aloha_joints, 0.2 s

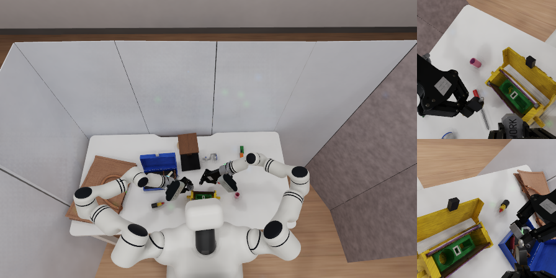R joints 59 78 28 74 -46 40 -137, 336 6 174, 0 71 -70, 48 62 63, 4. L joints -41 -67 -38 -102 88 -35 94, 305 77 159, 15 -59 -80, -65 54 -52, 30. Camera -106 12 1395, 49 -3 -87, -3 -100 2
[-0.708, -1.169, -0.664, -1.774, 1.530, -0.617, 1.639, 0.48, 1.031, 1.358, 0.490, 1.287, -0.810, 0.692, -2.383, 0.06]

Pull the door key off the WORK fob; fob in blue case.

[-0.719, -1.156, -0.650, -1.750, 1.559, -0.622, 1.481, 0.00, 1.037, 1.338, 0.452, 1.318, -0.776, 0.654, -2.238, 0.00]
